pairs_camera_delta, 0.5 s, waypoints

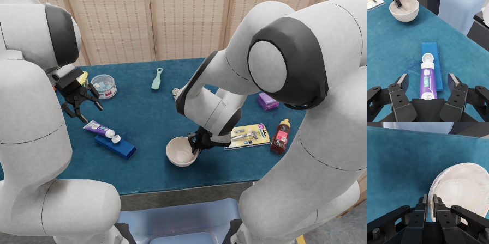R 50 105 968, -33 65 68, -93 -14 -33, 8. L -336 -31 961, 56 76 35, -56 65 -51, 64. Camera 871, 0 -62 -79

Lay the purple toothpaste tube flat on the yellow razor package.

R: position x=+2 y=+1 z=-2 rotation rx=-0.2 ry=+0.0 rz=-0.1 grip=-7 | L: position x=+1 y=+18 z=+22 rotation rx=-0.5 ry=+1.1 rz=-1.0 grip=+1
